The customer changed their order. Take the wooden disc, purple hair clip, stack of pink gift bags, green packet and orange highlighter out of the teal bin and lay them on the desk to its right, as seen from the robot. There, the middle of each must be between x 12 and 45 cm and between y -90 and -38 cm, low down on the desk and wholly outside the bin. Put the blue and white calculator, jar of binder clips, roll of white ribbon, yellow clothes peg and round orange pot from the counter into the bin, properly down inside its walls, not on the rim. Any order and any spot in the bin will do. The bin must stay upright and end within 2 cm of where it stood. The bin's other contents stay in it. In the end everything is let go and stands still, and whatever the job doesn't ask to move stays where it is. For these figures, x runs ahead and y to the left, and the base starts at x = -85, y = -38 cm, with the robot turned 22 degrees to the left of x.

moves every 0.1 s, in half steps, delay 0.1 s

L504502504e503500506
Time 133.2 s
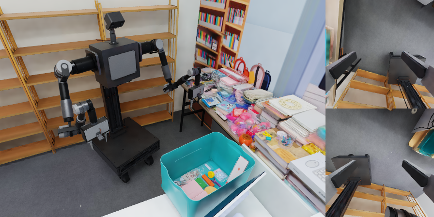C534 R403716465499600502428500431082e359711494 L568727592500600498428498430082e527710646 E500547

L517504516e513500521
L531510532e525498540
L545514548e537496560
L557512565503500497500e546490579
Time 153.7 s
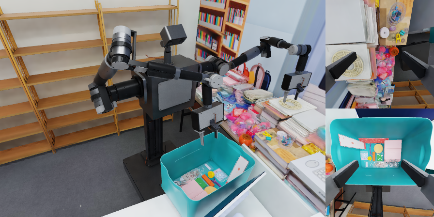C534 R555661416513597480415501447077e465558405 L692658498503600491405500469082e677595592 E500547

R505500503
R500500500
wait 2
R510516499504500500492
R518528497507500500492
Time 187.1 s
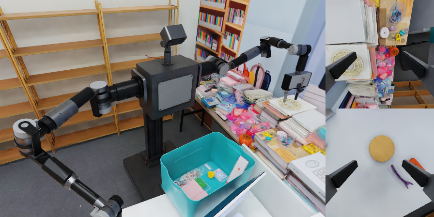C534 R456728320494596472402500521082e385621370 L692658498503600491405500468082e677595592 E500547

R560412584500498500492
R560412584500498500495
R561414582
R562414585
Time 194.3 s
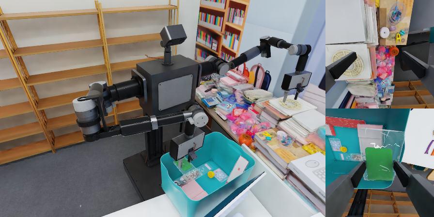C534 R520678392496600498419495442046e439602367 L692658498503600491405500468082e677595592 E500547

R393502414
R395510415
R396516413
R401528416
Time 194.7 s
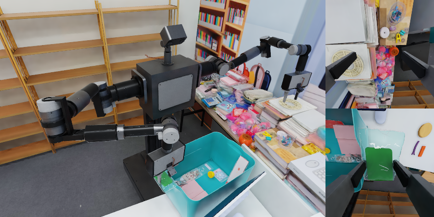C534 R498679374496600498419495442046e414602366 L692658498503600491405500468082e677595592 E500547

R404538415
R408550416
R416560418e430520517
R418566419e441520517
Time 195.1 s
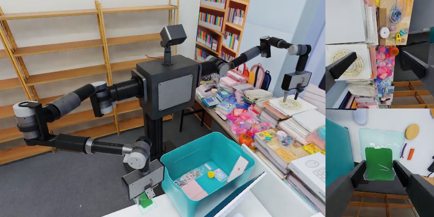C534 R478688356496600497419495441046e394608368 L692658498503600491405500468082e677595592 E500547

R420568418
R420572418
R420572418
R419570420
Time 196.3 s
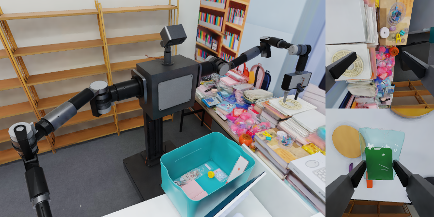C534 R430733304496600497418495442046e381627371 L692658498503600491405500468082e677595592 E500547

R493570496
R497554501e518516492
R501538503e516510493
R499522502
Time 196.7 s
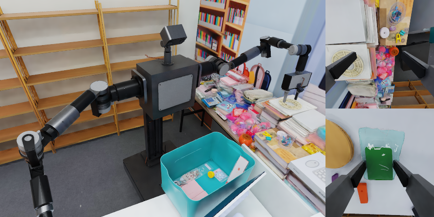C534 R428745302496600497418495442046e384632370 L692658498503600491405500468082e677595592 E500547

R499516502
R500508500500502500518
R499502502500500500518
R500500500500500500512
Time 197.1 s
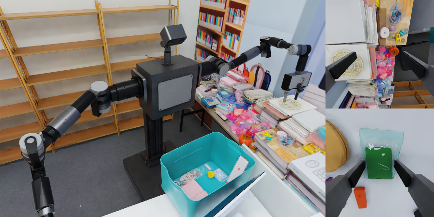C534 R428748302496600497418495443057e385633370 L692658498503600491405500468082e677595592 E500547

hold
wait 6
R500484500 L485502489500506500500
R500466500 L470504476502508501500
R507442504500498500500 L445510456504514500500
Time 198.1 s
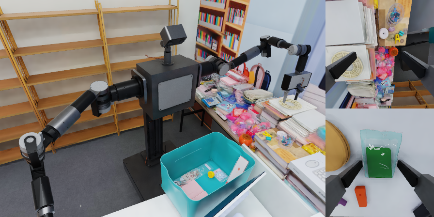C534 R428746302496600497418495443064e385632370 L690658496502600490405499470082e676592590 E500547

R510426511 L423514438505520499500
R530422532499476502500 L407516429507524500500
R552422554500454504500 L401516421509526501500
R558424567501450505500 L399518420509526501500
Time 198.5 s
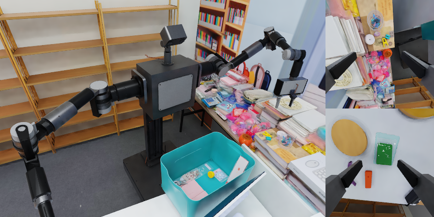C534 R433730308494600497426494433064e381624371 L672661482500600493401499485082e672576575 E500547

R562424571502450504500 L398520421508526498500
R566424574502450504495 L394520424508530498500
R562424571502450504495 L391520424507534500500
R564424573502450504500 L387522429499548502493e480496404
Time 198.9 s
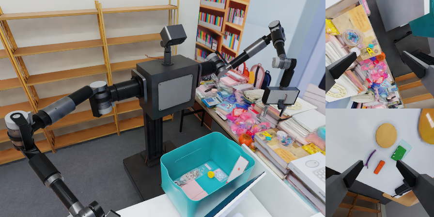C534 R446714324492600497457494410060e380616372 L650664465499600498400499506082e665565550 E500547

R566424574501450505500 L383522434490562506493e494514427
R567424572501450505500 L379522438489568507491
R566424573502448504500 L378522443489570507492
R566426573502448504495e541450494 L388522451489564507493
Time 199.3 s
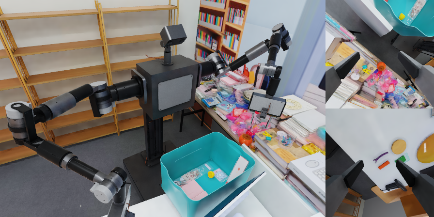C534 R459698341489599496495495400059e385608372 L624668449493600493414498551068e662565532 E500547

R566426573502450504495e550448494 L400520458490556506494
R566422573501450505500 L429514470494540503500
R567424572501450505500 L455510483496526502500
R561434563501454503500 L479506492497512501500e504516486
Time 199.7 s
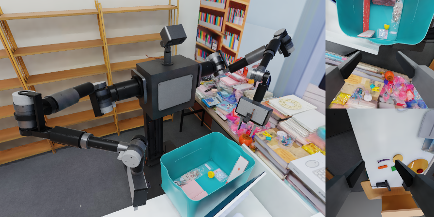C534 R473682357487599494533498405054e394599371 L605672441486599490439499579062e660569521 E500547

R553444556501460503500 L496502500e508512498
R537460540501474503500
R523474525502484501500
R510488511500492500500
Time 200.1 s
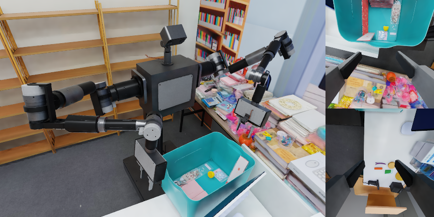C534 R482671368487599491555500417054e404593370 L604672440486598490442500581062e661571519 E500547

hold
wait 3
B500495497
B501490495
B501485493
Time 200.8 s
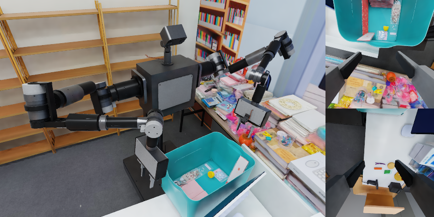C534 R483670368487599491557500418054e404592370 L604672440486598490442500581062e660571519 E500547

B501482493
B501481492
B501481492
B501481491
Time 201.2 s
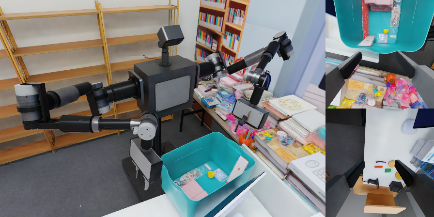C534 R478670366487599491556500417054e399592369 L599672436486598490443500582062e657571514 E500547

B501481491
B501481491
B501481491
B501481491
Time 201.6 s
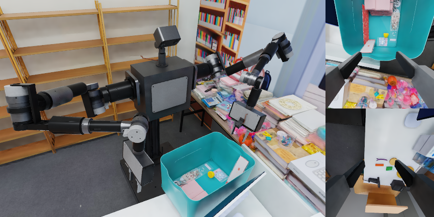C534 R471670364487599492555500416054e392592368 L594672432486598490444500583062e653571509 E500547

B501481492
B501481492
B501481491
B501481491
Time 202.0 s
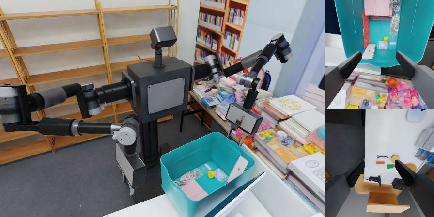C534 R464670361487599492553500416054e386592367 L588672428485598490445500584062e648571504 E500547

B501481491
B501481491
B501481491
B500481491
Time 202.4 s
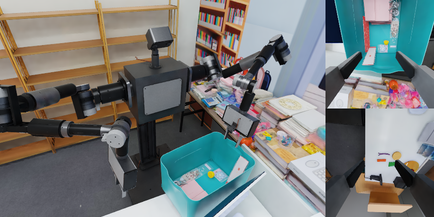C534 R458670359487599492552500415054e379592366 L582672423485598490447500585062e644571498 E500547

B500481492
B501481491
B501481491
B501481491
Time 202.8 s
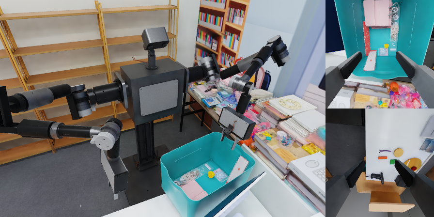C534 R451670357487599492551500414054e372592365 L577672419485598491448500586062e640571493 E500547

B501481491
B501481492
B501481492
B501481491
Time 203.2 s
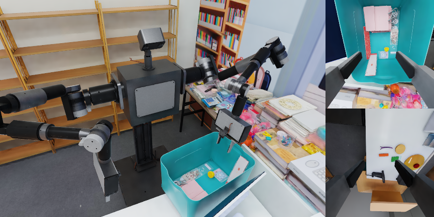C534 R444670355486599493549500413054e366592364 L571672415485598491450500586062e635571488 E500547

B501481491
B501481491
B501481491
B501481491
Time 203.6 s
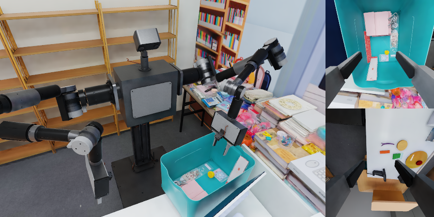C534 R437670353486599493548500412054e359592364 L565672411485598491451500587062e630571483 E500547

B501481491
B501481491
B500486494
B500491496
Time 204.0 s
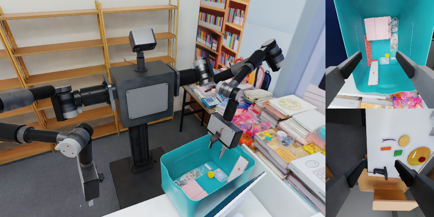C534 R430670352486599493546500411054e353592363 L559672407485598491453500588062e626571478 E500547

hold
hold
hold
hold
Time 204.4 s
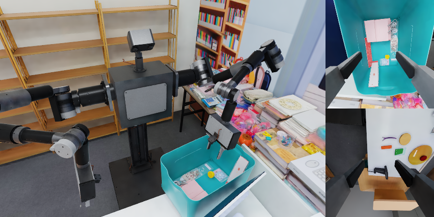C534 R428670351486599493546500411054e351592363 L557672406485598491453500588062e624571476 E500547

hold
R518502508 L499518497
R535504515 L498534495
R567506526 L499564497502498501500
R593508537 L496590498
R613510545 L495612502
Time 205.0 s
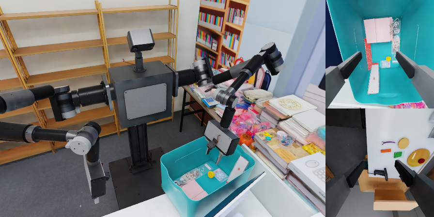C534 R438671355486599492545500411054e361591361 L557682404484598491452500588062e624575472 E500547

R623512549502496501500 L495624502
R626512552 L494628504
R628512553 L494628504e491568444
R628514553 L496614505e494568452
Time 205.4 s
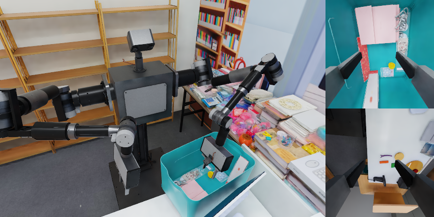C534 R464673365486599493546500411054e387591360 L555708404484598491452501588062e622584461 E500547

R626512552e633502529 L496602505
R628512553e633502540 L498570504
R628512553 L498544504
R626512552 L497522501
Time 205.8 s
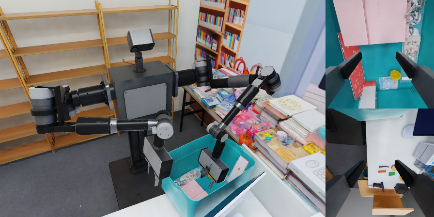C534 R492675375486599493546500411054e415593366 L555726404484598492453500588062e620595454 E500547

R626512552500498500500 L499506502
R618532551
R608554547
R556594527 Le509512504
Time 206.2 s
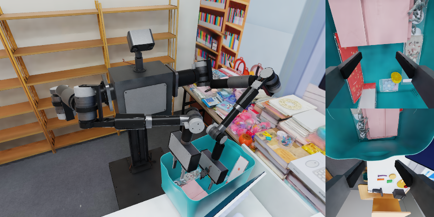C534 R518680385486599493547500412054e439600377 L555728405484598492452499588062e620596453 E500547

R510626508 Le511514505
R492636499
R489636500e502592486
R489622500e500590489
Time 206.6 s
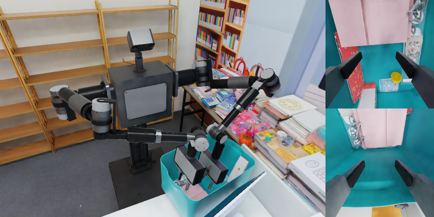C534 R522706386487599492547500412054e446614379 L555728405484598492453500588062e621597453 E500547

R489612506
R492580503
R495550502
R497524501 Le507510503
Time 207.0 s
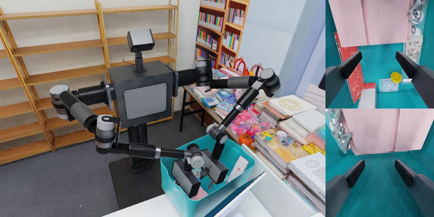C534 R520726387486599493547500412054e446628378 L555728405484598492452500588062e621598454 E500547

R499506502e498514499 Le507510503
Re498512499
hold
hold
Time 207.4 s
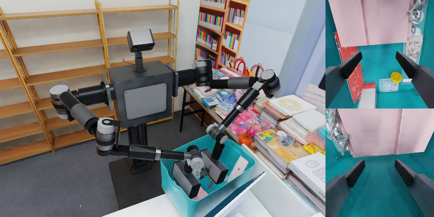C534 R520728387486599493547500412054e446630378 L555728405484598492452500588062e622599454 E500547

hold
R497512492500492500500 L496514505500494500500
R496524488500486500500 L490528509500486500500
R495524491500492500500 L491528507503492499500
R494520493500496500500 L495524502
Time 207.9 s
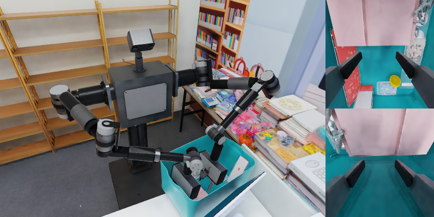C534 R520730386487599492553500415054e445632378 L554731405485598491447500585062e621600452 E500547

R495522496e493532497 L496526498
R496522498e494536500 L496530498e503530493
R499526502 L496532498e503534493
R501530503 L494536500
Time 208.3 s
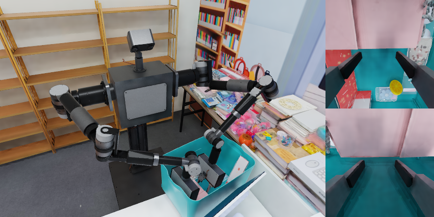C534 R519735384487599492554500416054e444637377 L553737405485599492447499585062e619604450 E500547

R503532503 L494524500
R503532503 L492512499
R504520506 L492504494
R508508508e502526510 L490500494
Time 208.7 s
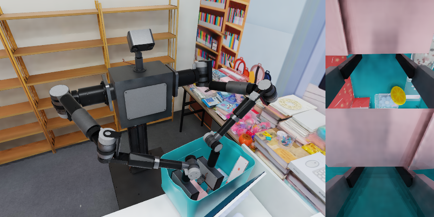C534 R519741384487599492553500415054e445641379 L552741405486599492447499585062e618608448 E500547

R510502508e502526510 L493500497
R510502508 Le507512503
R507490505 L498488499e513506510
R505478504 L498478499
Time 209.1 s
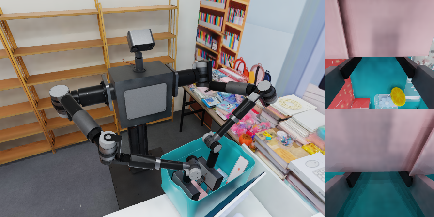C534 R520742384486599491553500416054e446644380 L551741404486599493447499585062e618609448 E500547

R506472502 L501472498
R506470502e499500497 L501468498
R504472502e496502498 L501470498
R505476504 L500474500
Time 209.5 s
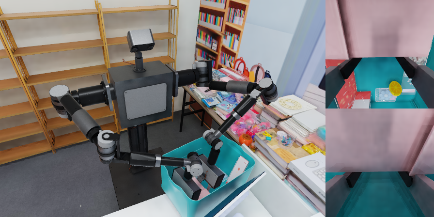C534 R521736384486599491554500416054e446643380 L552736405486599493446499584062e620606450 E500547

R503486503 L498484499
R502496501 L497494497
hold
Le506506502
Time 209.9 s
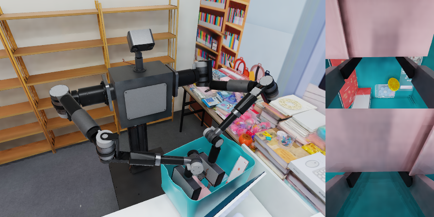C534 R521734385486599491554500416054e445642379 L552733405486599493446499584062e621605451 E500547

Le507508503
hold
hold
hold
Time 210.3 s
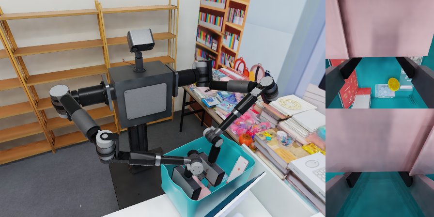C534 R521734385486599491554500416054e445642379 L552733405486599493446499584062e621605451 E500547

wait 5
R505486504 L502486501
R507470505 L504470502
R510450506 L506450502
R512438507 L507436503
R509422504 L503420499
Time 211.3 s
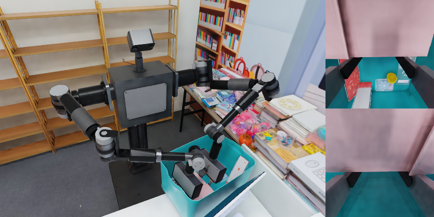C534 R522726386486599491553500415054e446638379 L553726406486599493447498584062e623601454 E500547

R506410502 L500410496
R504404500e500458496 L500402496e518462536
R504400500e499456497 L497398497e517464537
R504400500 L497398497
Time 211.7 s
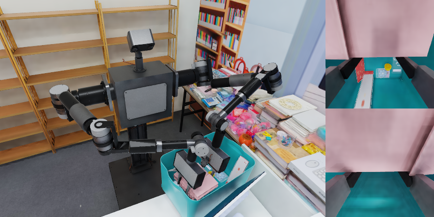C534 R522707386485599491553501415054e446628378 L553706406486599494447498585062e626592461 E500547

R503400497 L498396495
R503398499 L499396493
R503398499 L498398495
R490404487 L483404484
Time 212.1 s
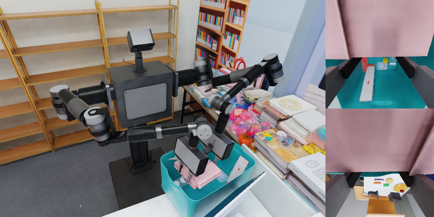C534 R522685386485599492553501415054e445617378 L554684406486599493447498585062e626583467 E500547

R475408477 L468408472
R452438458 L444438457
R434468446 L426466443
R423488440 L419486440
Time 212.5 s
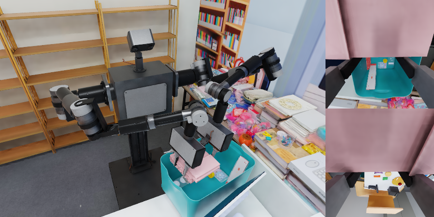C534 R514669380486599491553500415054e438608374 L546669399486599493447499585062e618576465 E500547

R420498436 L417498439
R420500437 L417502439
R421500439e417488461 L417500439
R421500439e416486467 L416500441
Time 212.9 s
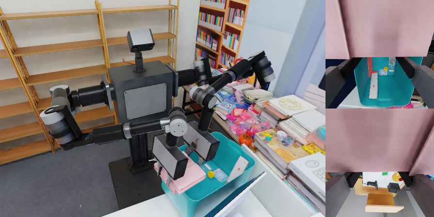C534 R497668366486599491553500415054e421608363 L528668386486599493447499585062e601576452 E500547

R418498436 L414500441
R419500438 L414502441
R419500438 L416502441
R421506439 L416508441
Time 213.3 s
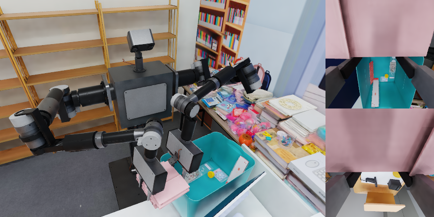C534 R480668353486599491553500415054e403607357 L511667373486599493447499585062e582580441 E500547

R422514442 L416514441
R437544454 L432544455
R452572465e449524492 L447574465
R475590483e473530493 L472592484
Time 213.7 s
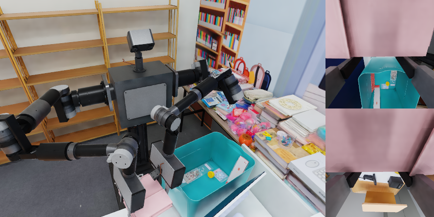C534 R465675342486599491553500415054e388610354 L496674361486599493448499585062e565589434 E500547

R491598496 L488600497
R498602504 L497602501
R500602506 L497602503
R500600506 L497602503
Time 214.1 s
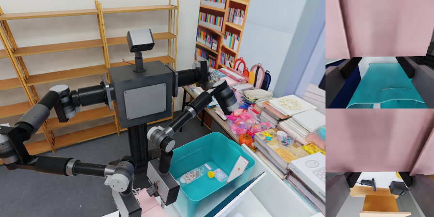C534 R462696340486599491553500415054e384618353 L493695359486599492448499585062e561601430 E500547

R498600504 L499602502e503566486
R500602504 L499602502e503570486
R500602506e513538501 L496602505
R500594506e514534502 L497596503
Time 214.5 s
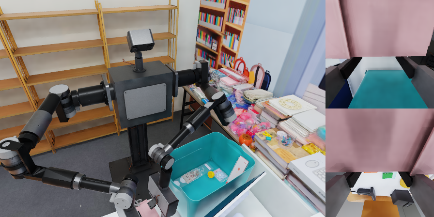C534 R462717340486599491553500415054e385629353 L493717359486599492448499585062e561613427 E500547

R498588504 L497588503
R500568504 L497568503
R500548506 L497550503e503546499
R500538504 L497538501e506542500
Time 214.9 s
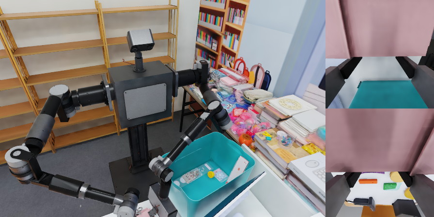C534 R462734340486599491553500415054e387636353 L493733360486599493448499585062e558624426 E500547

R500536504 L497536503
R501530503 L497530501
R501526503 L498526499
R501514503 L498514499
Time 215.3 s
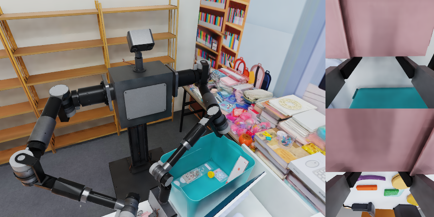C534 R462741340486599491553500415054e388639354 L493740360486599493448499585062e558631426 E500547

R503504503 L497504501
hold
hold
hold
R490500494 L507500505
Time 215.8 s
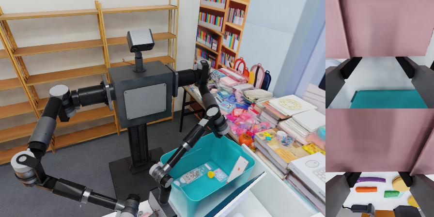C534 R462742340486599491553500415054e388640354 L493741360486599493448499585062e558632426 E500547

R476500486 L517500511
R476486486 L518482509
R479470487 L513466505
R489434491 L506432500
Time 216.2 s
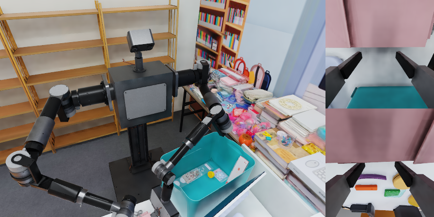C534 R458740339487599492553500415054e384638353 L495739361485599492447499585062e562628426 E500547

R496404494 L503404499e529452503
R491384496 L500380496e528442505
R480376501 L497368497
R449388509500520496500 L498362495
